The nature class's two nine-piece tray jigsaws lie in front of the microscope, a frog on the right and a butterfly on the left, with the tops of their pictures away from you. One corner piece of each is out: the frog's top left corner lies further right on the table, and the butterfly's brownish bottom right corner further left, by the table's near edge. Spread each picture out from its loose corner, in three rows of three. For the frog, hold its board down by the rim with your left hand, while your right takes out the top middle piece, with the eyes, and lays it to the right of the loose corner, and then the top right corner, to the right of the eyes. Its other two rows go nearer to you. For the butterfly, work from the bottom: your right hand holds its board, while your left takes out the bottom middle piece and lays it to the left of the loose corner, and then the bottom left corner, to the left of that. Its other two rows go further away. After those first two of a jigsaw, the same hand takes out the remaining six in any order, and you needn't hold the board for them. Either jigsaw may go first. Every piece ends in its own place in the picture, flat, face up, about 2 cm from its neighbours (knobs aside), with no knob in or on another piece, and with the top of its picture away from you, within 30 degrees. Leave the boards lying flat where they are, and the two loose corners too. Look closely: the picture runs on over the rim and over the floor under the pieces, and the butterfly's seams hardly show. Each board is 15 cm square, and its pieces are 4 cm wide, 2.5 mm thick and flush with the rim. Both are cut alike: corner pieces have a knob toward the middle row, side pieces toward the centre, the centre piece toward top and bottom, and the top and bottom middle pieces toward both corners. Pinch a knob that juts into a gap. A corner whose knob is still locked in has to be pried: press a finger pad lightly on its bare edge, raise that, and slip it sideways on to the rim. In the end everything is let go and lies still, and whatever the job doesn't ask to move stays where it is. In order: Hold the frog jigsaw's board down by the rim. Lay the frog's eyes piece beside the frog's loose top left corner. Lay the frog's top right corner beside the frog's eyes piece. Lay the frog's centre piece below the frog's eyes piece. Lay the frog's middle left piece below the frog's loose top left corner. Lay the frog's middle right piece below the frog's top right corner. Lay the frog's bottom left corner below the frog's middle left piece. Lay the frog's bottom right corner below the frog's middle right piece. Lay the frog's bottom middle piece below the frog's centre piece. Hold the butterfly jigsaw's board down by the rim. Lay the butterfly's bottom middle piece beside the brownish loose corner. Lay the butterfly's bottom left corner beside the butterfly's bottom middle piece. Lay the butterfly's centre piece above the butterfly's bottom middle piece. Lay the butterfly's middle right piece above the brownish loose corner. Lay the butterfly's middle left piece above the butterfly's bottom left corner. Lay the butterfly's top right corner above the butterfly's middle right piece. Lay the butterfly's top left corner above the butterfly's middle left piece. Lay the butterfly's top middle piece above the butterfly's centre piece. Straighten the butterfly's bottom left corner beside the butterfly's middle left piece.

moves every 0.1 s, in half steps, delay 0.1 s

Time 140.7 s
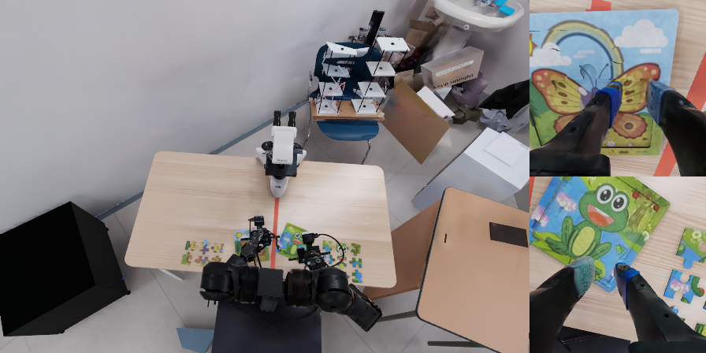C563 R542808321493587549599499516020e579748255 L496826336498598522600501508020e464766282

L500506494
hold
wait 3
L498506498500498500500
L496510498
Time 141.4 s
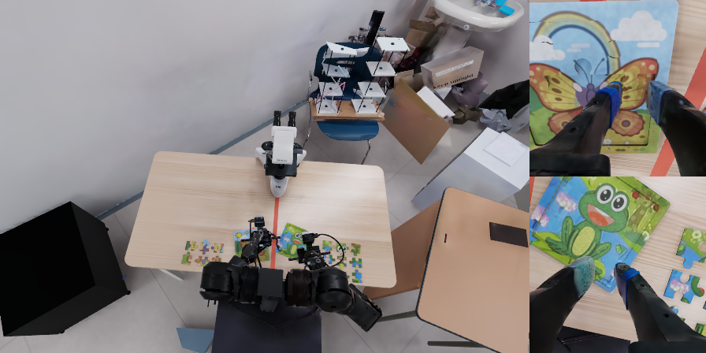C563 R542808321493587549599499516020e579748255 L496827336498598521600500509020e466766281

L498512496
L500510498
L502504498e514500493
Le512500493
